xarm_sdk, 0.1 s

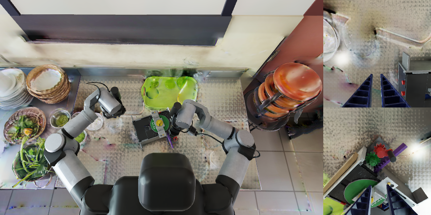R 362 -81 136, 0 10 -100, -92 39 4, 27. L 449 243 146, 16 5 -99, 32 -95 0, 15. Camera 44 -2 1171, 41 -2 -91, 0 -100 2
right.set_servo_cartesian([361.8, -80.7, 136.1, 177.6, 5.0, -113.1])
right.set_gripper_position(223)
left.set_servo_cartesian([449.1, 242.9, 146.0, 179.9, -9.8, 18.9])
left.set_gripper_position(126)

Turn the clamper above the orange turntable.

right.set_servo_cartesian([394.6, -47.2, 136.2, 178.2, 3.1, -129.0])
right.set_gripper_position(230)
left.set_servo_cartesian([447.1, 247.1, 148.0, 180.1, -9.7, 19.0])
left.set_gripper_position(134)
